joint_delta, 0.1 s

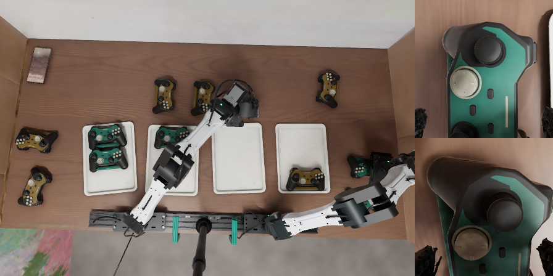R joints -61 129 100 -51 -1 34, 222 -666 47, 9 -14 -99, -99 9 -10, 78. L joints -38 143 122 -42 11 52, 454 -133 57, 25 -41 -88, -96 -2 -27, 92. Camera 142 8 1147, 17 -1 -99, 2 -100 1

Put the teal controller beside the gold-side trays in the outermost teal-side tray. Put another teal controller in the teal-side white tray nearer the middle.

R501509487506501501501 L499533518511493491501
